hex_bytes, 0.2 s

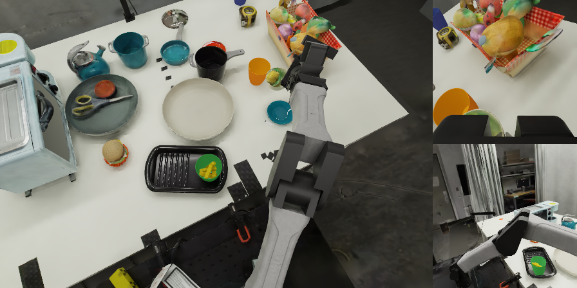R 235 647 505, 16 62 76, 90 22 -37, 3. Camera 758, 0 91 40, 100 0 0

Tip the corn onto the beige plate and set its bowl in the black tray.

7D474A7708528426FAFFF
